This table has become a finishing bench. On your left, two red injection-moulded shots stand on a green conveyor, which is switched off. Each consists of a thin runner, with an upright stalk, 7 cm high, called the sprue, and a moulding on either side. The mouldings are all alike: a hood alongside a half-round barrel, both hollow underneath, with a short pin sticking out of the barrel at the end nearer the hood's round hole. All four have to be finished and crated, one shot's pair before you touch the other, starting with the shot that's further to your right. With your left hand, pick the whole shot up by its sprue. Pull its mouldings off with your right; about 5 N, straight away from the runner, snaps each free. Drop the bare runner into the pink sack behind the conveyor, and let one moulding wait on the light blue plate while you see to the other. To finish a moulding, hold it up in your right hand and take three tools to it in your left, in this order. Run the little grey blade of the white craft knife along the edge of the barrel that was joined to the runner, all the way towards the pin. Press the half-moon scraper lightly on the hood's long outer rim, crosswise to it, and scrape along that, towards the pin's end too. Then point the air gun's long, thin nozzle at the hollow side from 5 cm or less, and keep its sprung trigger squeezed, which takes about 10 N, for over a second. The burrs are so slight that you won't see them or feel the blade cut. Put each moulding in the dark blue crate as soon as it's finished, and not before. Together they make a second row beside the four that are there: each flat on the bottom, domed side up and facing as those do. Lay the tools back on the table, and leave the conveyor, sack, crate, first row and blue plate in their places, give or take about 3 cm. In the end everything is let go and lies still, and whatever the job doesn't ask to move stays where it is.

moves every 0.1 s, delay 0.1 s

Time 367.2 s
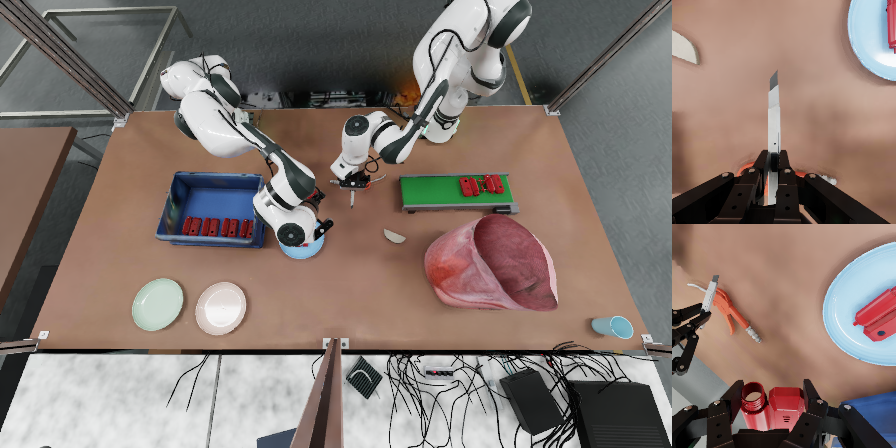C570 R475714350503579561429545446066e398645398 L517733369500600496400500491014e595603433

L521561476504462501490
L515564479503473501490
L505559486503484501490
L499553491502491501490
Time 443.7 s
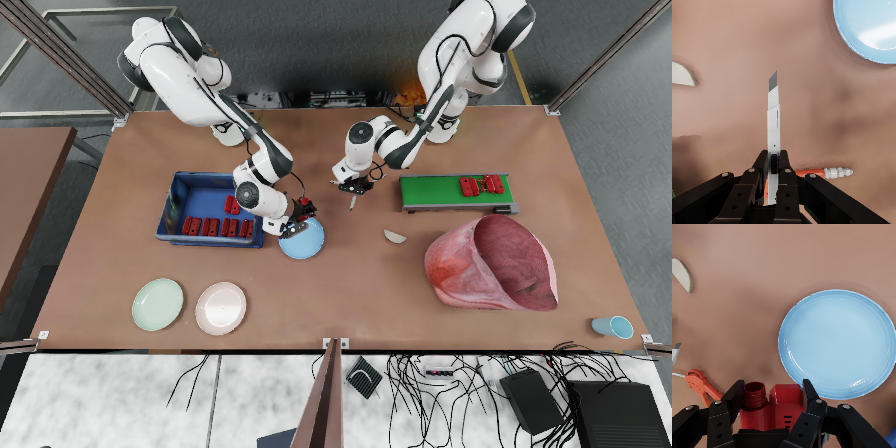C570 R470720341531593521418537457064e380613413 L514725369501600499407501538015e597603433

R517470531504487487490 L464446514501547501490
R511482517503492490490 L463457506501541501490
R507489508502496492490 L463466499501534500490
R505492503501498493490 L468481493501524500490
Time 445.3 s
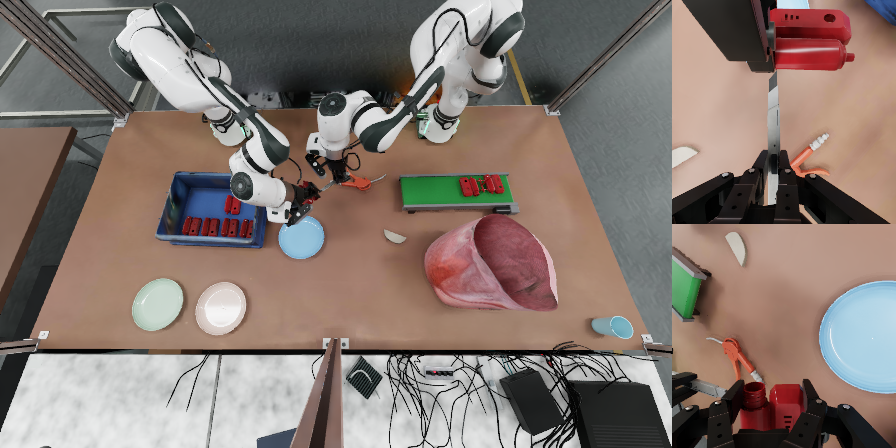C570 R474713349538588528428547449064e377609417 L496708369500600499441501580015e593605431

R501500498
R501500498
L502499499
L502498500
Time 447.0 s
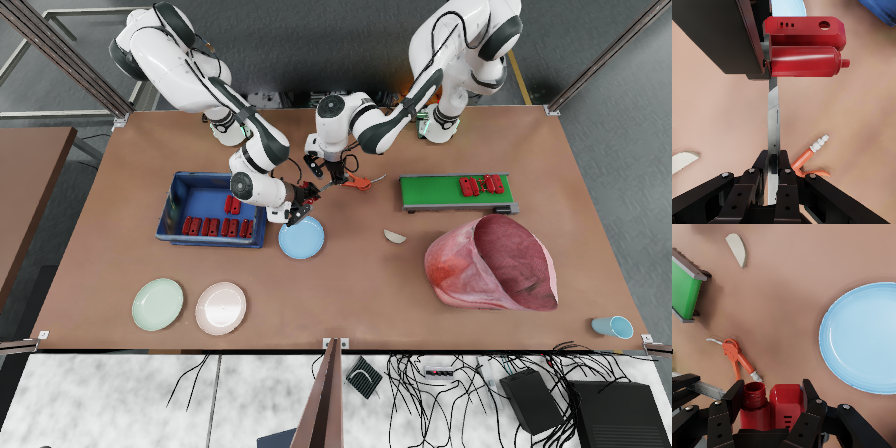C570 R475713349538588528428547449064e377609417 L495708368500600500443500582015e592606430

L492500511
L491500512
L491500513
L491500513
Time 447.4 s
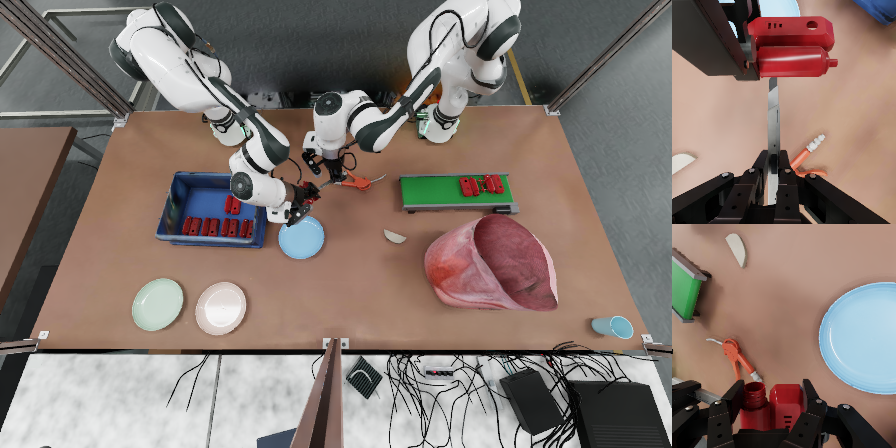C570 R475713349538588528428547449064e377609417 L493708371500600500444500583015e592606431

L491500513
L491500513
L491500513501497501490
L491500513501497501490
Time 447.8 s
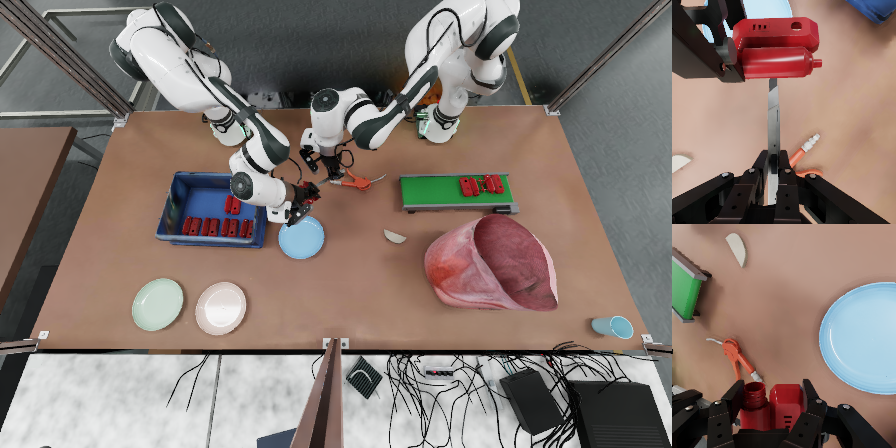C570 R475713349538588528428547449064e377609417 L492707373500600500445500583015e591606431

L491501514501497500490
L491501514501497500490
L491501513501497500490
L491501512500497501490
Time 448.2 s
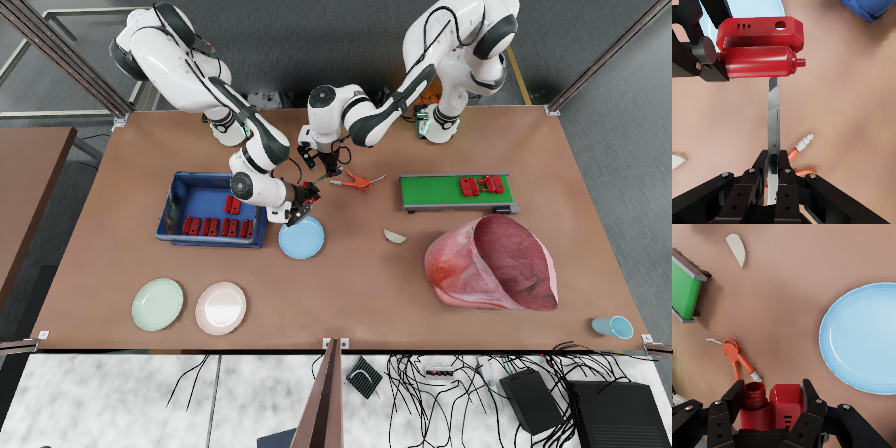C570 R475712349538588527428547449064e377609417 L489707377500600500445500584015e590606432

L491501512500497501490
L492501513500497501490
L501507513500493501490
L510513513500489501490
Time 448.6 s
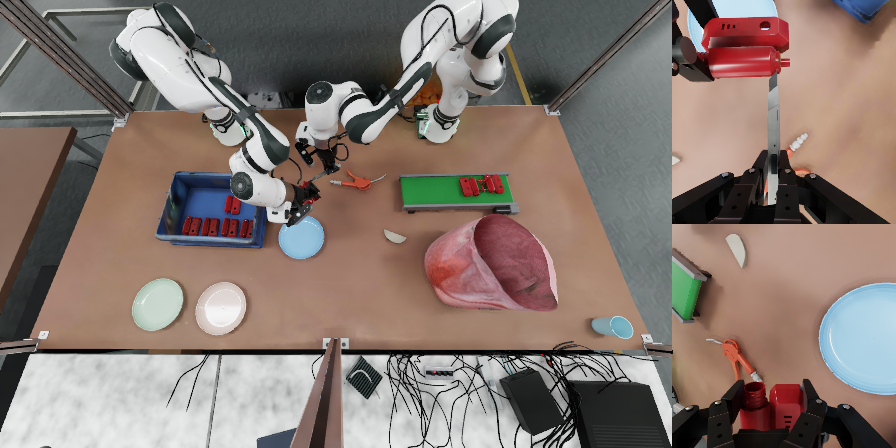C570 R475712349538588527428547449064e377609417 L487707380500600500444500583015e590606433

L526525508500478501490
L538533502500467501490
L549540492499454501490
L555542485499444502490
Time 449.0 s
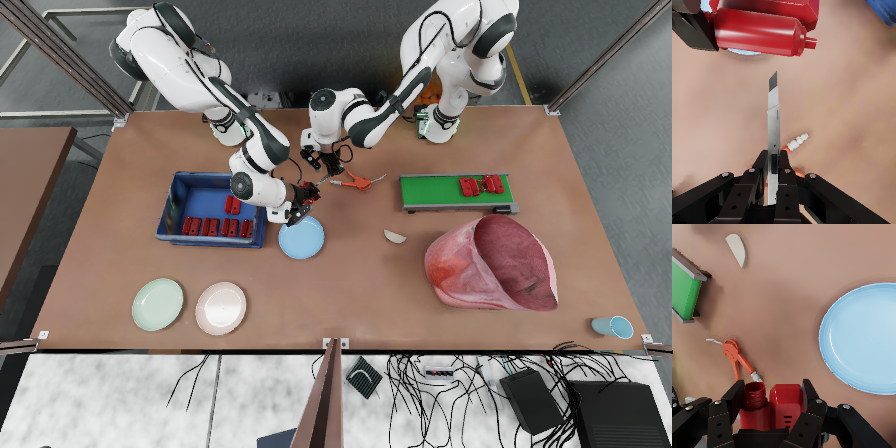C570 R475712349538588527428547449064e377609417 L495717379502600500425501566015e591606432

L555543481499439503490
L553543479499436503490
L549544478499437503490
L544546478500438503490
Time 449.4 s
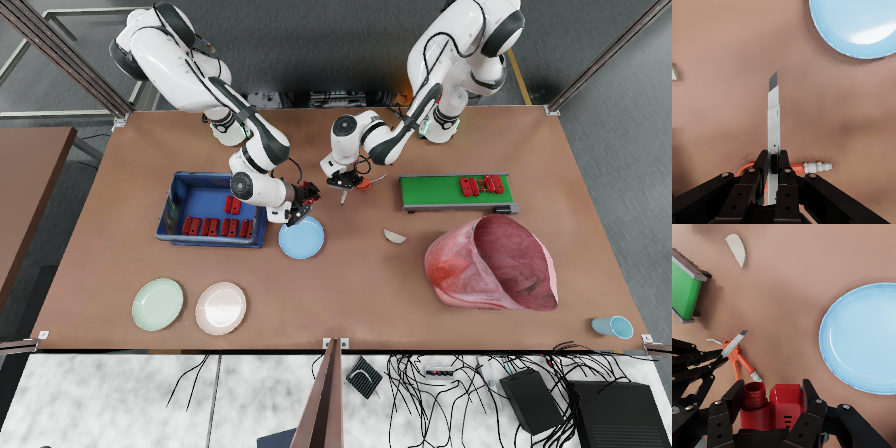C570 R475712349538588527428547449064e377609417 L511732370503600499400503509015e593606430

L537550480500448504490
L531556481500457504490
L522558486501471504490
L515557490501481503490
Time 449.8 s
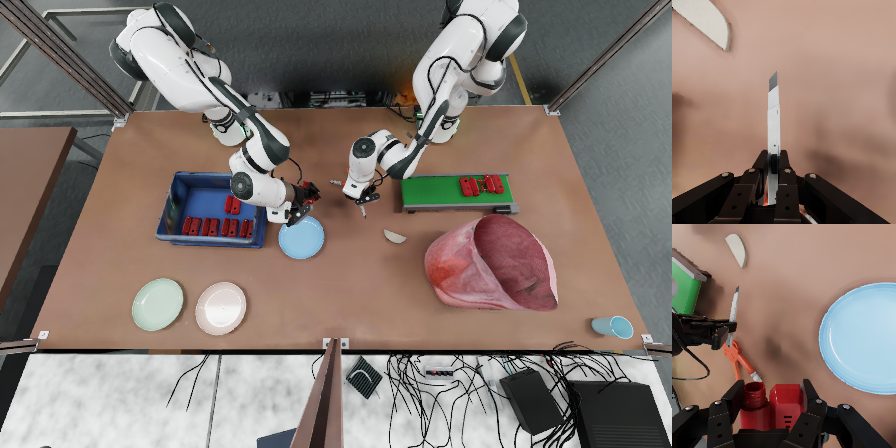C570 R475712349538588527428547449064e377609417 L523746362503600498406502466015e592609426

L506546496501489503490
L500536499501493503490
L497523500500494503490
L495515499499495503490
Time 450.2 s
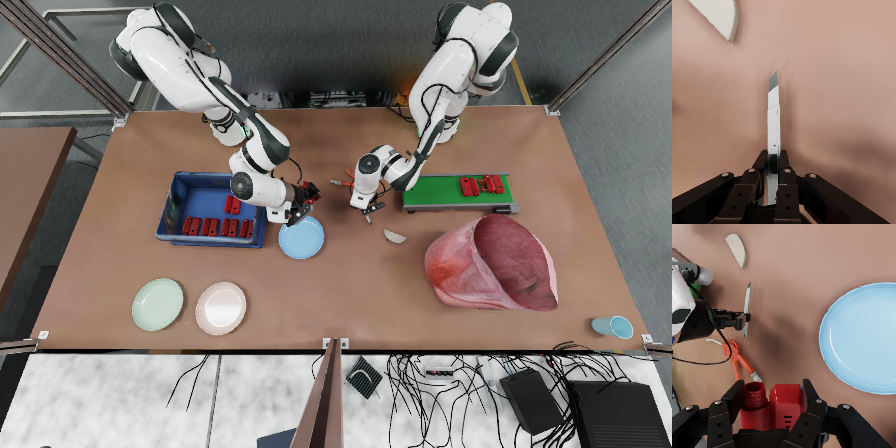C570 R475712349538588527428547449064e377609417 L526759362503600500408503461015e590614421

L496508498499495503490
L496506498499496503490
L497504498499496502490
L497504498499496502490
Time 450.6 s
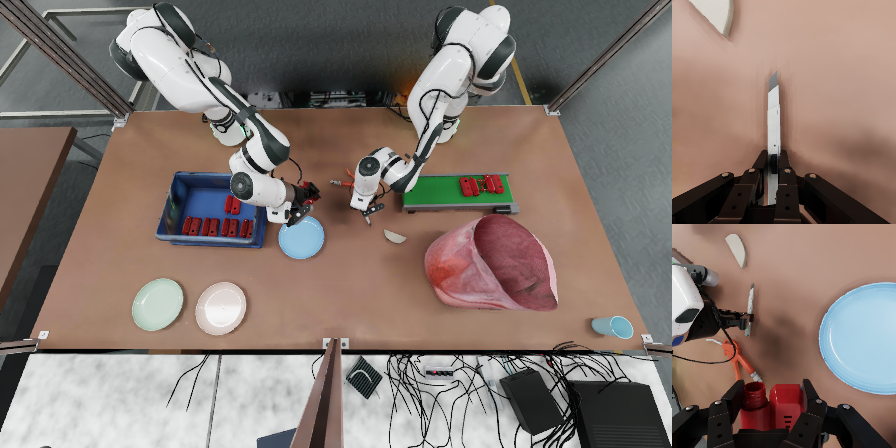C570 R475713349538588527428547449064e377609417 L526760361502600500408502460015e589615420

L497504498499496502490
L497504499499496502490
L497504499500496502490
L498503500
hold
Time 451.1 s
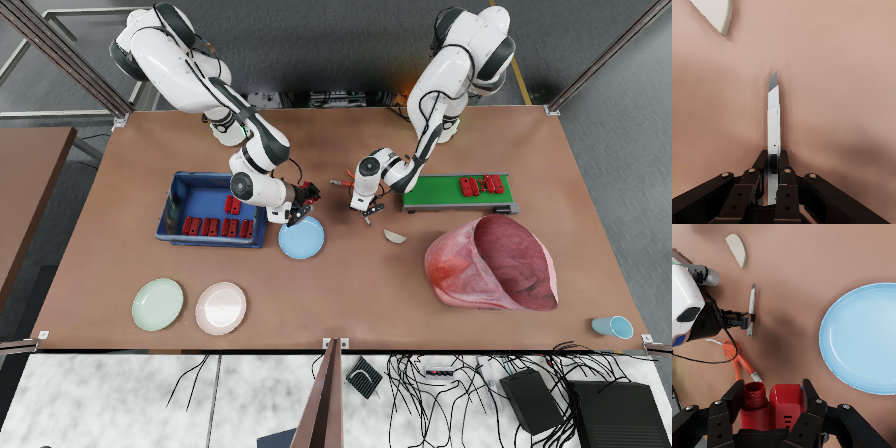C570 R475713349538588527428547449064e377609417 L525761361501600499410500457015e589615419

hold
hold
hold
hold
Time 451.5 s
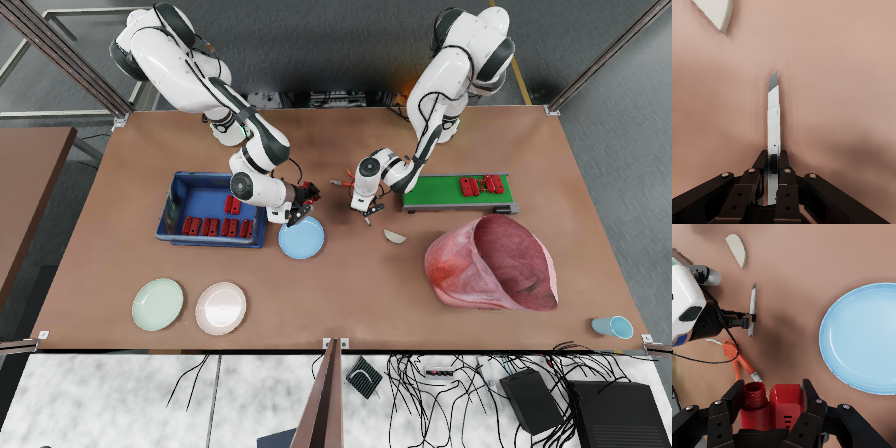C570 R475713349538588527428547449064e377609417 L525762361500600500410500456014e589616419

hold
hold
hold
hold
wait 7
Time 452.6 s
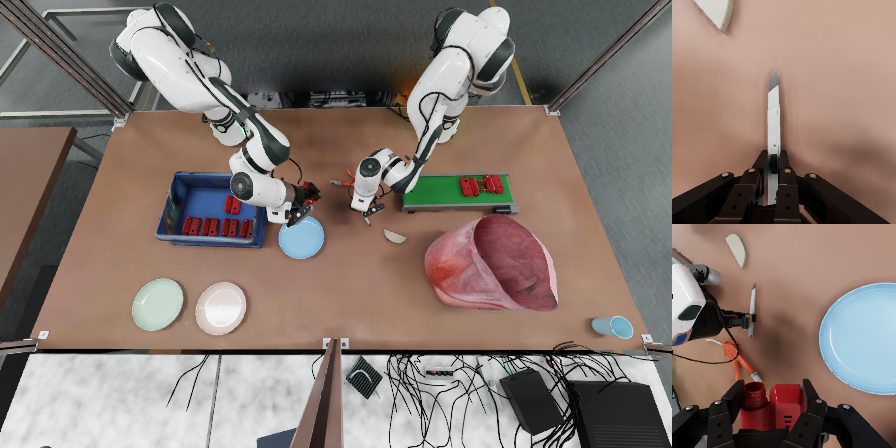C570 R475713349538588527428547449064e377609417 L525762361500600500410500456014e589616419

hold
hold
hold
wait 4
L501499501500500500540
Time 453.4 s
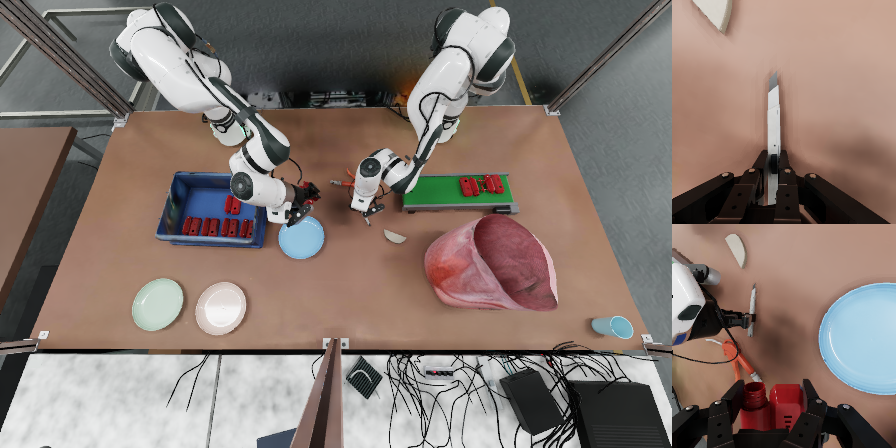C570 R475713349538588527428547449064e377609417 L525762361500600500410500456014e589616419

L501499501500500500540
L501499501500500500540
L501499501500500500529
L501499501500500500517
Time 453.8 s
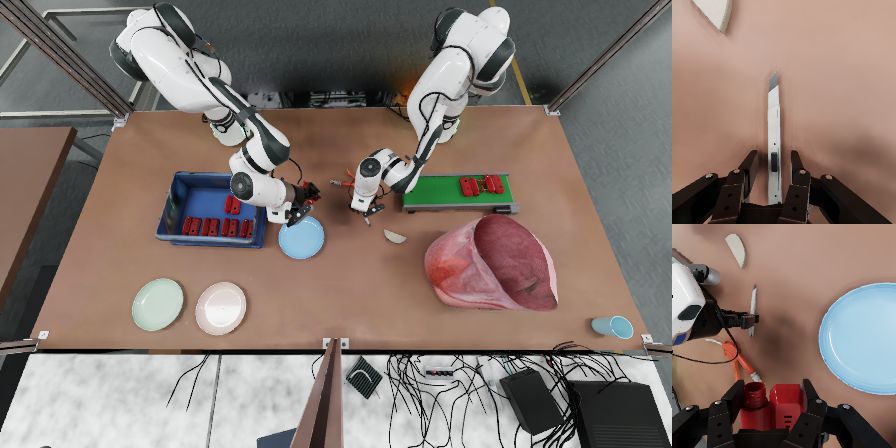C570 R475713349538588527428547449064e377609417 L525762361500600500410500456049e589616419

L501499501500500500505
hold
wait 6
R499500501503503500490 L502497501
R498499501505505500490 L502494501
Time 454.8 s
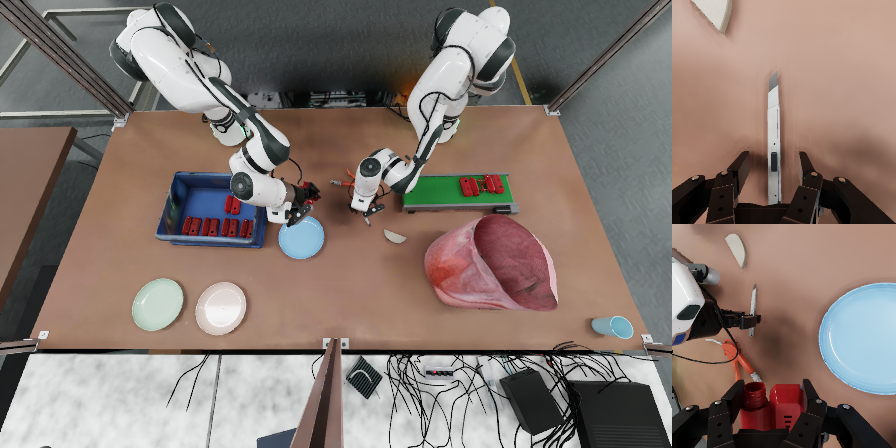C570 R475713349538588528427547449064e377609416 L524761361500600500410500456054e589615419

R496498502512512501490 L505481498500499499500
R495496502518519502490 L508470495500497499500
R494494503524526502490 L520459483500490499500
R495492504529531501490 L531452473500484499500
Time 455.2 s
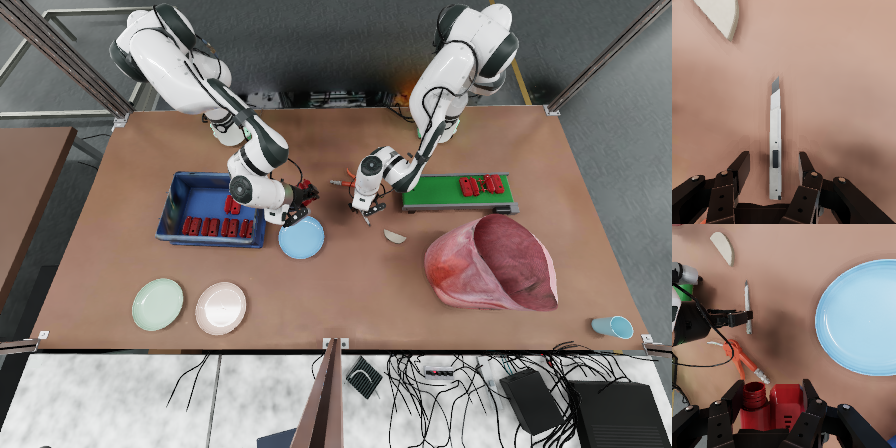C570 R472713350537587534418548468064e377610415 L526755359499600500411499454054e592612421

R495490504531533500490 L546459459500474499500
R496490504532534500490 L557468449500466499500
R496489504532535501490 L562485443500461499514
R497489505532535501490 L562499441500459499514
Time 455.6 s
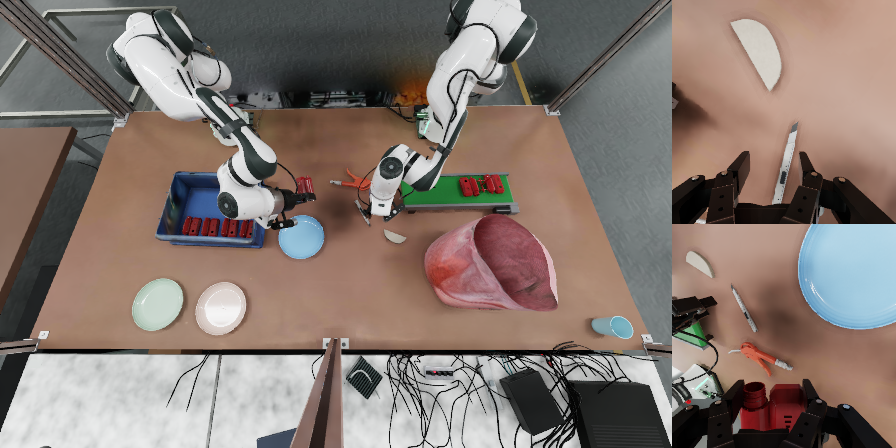C570 R469711352547576545412546513064e375611413 L542743345499600500428499431054e599608423

R496489506532536501490 L550510447500464499514
R495490507532536502490 L539516452500469498500
R492490508532536502490 L520519464501479498500
R490490509531536503490 L507520473501487498500
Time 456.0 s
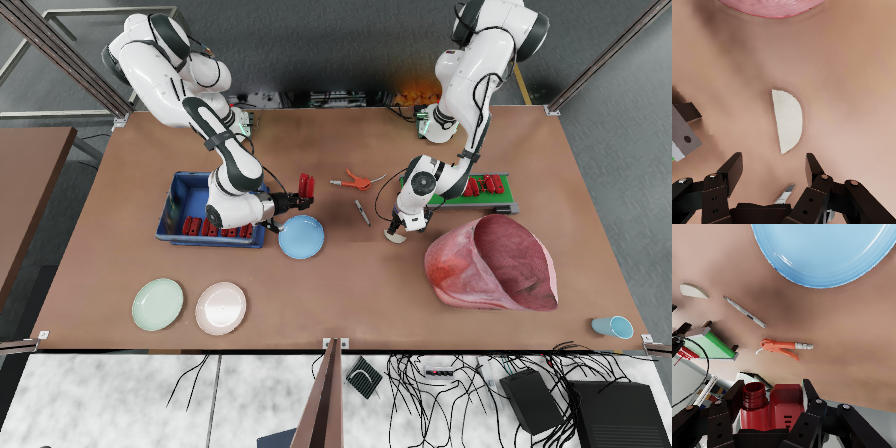C570 R468710352560563549423530556064e372611412 L559743332499600499453499411069e602608421

R489489510529534503490 L498517482501492499500
R488487510526532503490 L495514487501495499500
R489488509519525503490 L495510489500496499500
R490489507513520502490 L496509489500497498500
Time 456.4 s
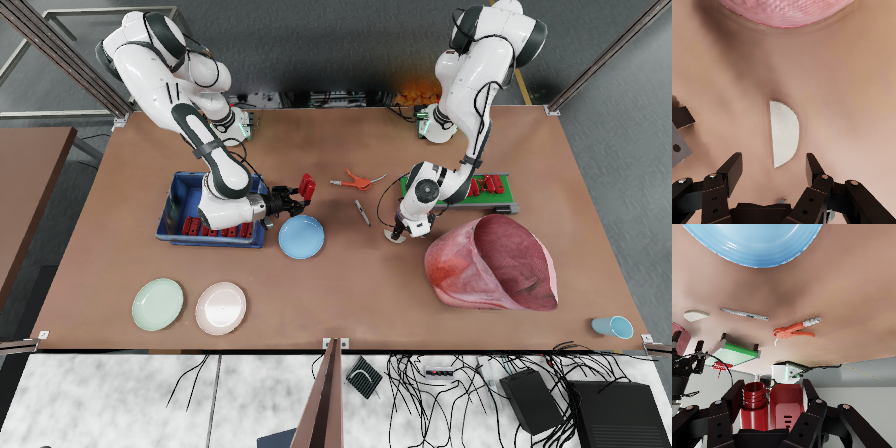C570 R467709354571553547440509579064e370610413 L559745331499600500457499410069e602610418

R492491505507514501490 L496508489500497498500
R494493503503510500490 L496508489500497498500
R495494501500508500490 L497508490500497498500
R496495499499507499490 L498507493
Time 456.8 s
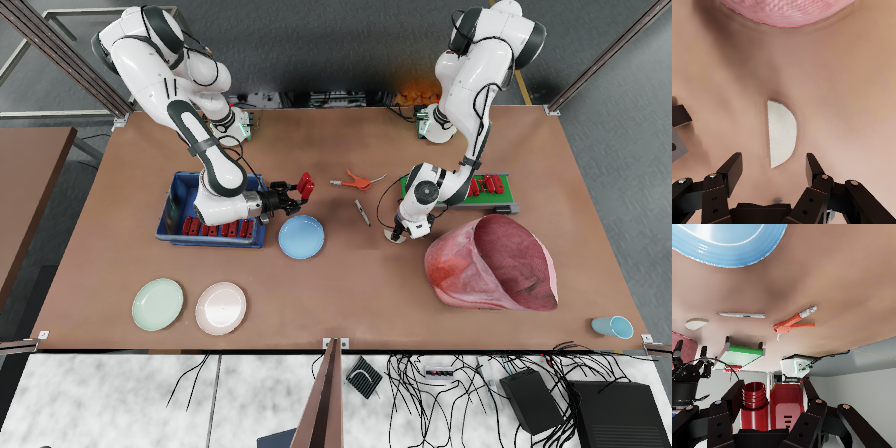C570 R465707356573550546447500585064e369608416 L559746329499600500459500409069e601611417

R497495499499507499490 L499505495
R497495498499507499490 L501501498
R496496500499505499490 L502498500
R496498502499503499490 L503497501
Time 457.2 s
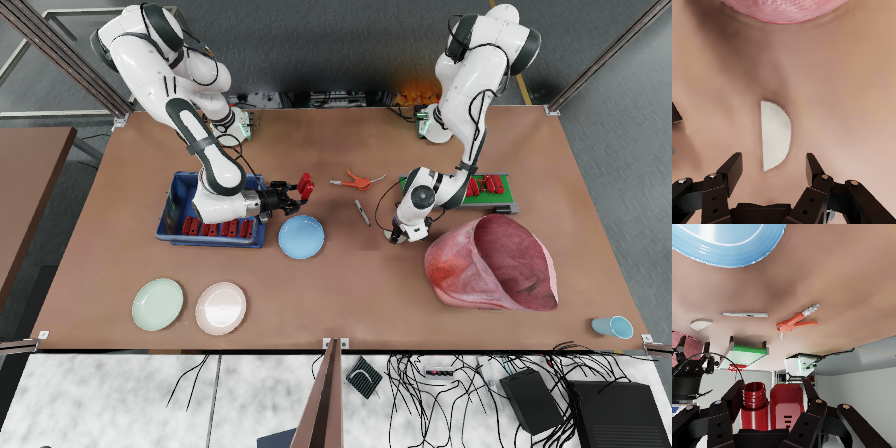C570 R465706355575550543451500587064e369607418 L558748328500600500460500408069e600613415

R498500502 L503497501
L502497502
R501502500 L502497502
R501501499 L501497502
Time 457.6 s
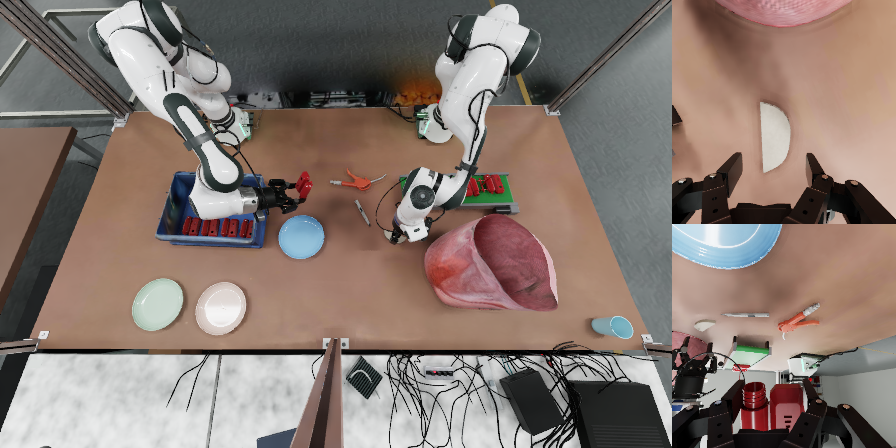C570 R464706356576550541453500588064e368605420 L558748327501600500460500408069e600613415

R502501498 L501497502
R502500498 L501497502
R502500498 L501497502
R502500498 L501497502
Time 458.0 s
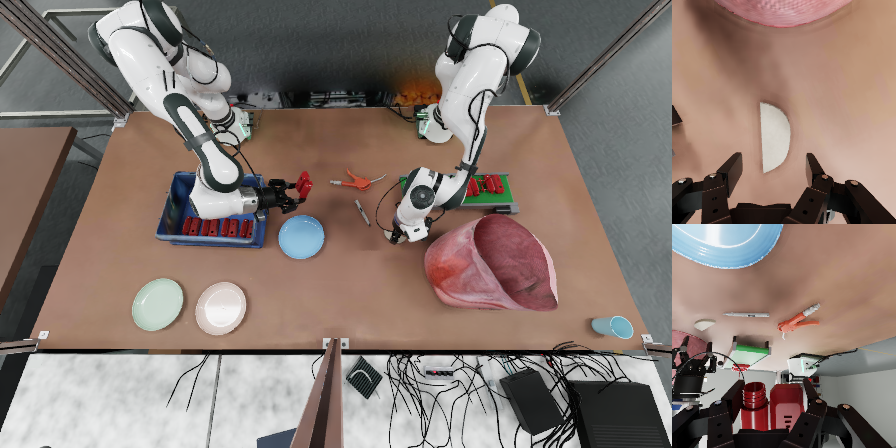C570 R464706356576550541452501588064e368605420 L558748327501600500460500408069e600613415

R502500498 L501498502
R502500498 L501499502
R502500498 L501500503
R502500498 L501501503
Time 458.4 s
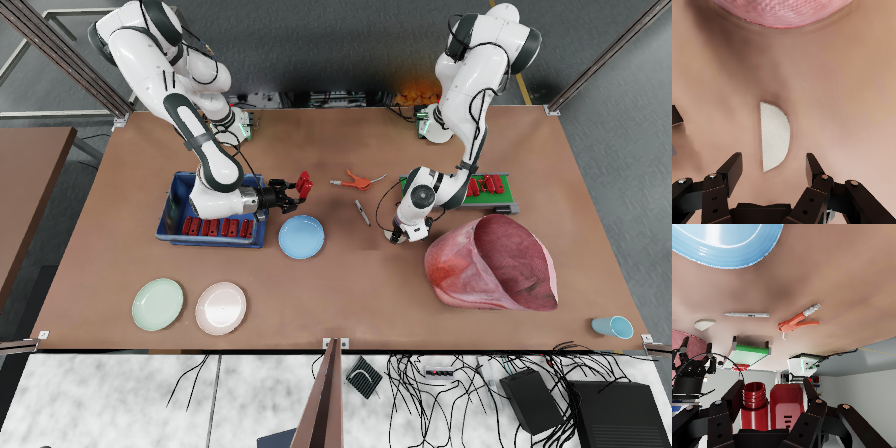C570 R464706356576550541452501588064e368605420 L558747327501600500460500408069e600613416

R502500498 L501501502
R502500498
R501501499
hold
